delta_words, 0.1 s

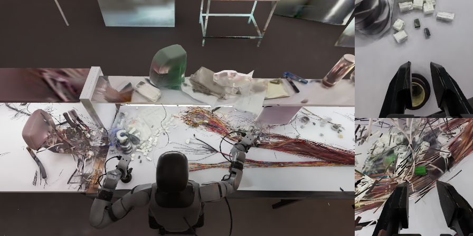R 438 1029 514, 59 57 57, 70 -1 -72, 36. L -259 1018 351, 21 81 55, 92 2 -38, 25. Camera 1085, 1 83 56, 100 -1 0

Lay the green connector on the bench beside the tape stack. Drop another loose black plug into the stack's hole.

R right 0 tipaway 0 close 1 L right 17 down 11 away 7 tipnear 1 ccw 1 tipright 1 open 1
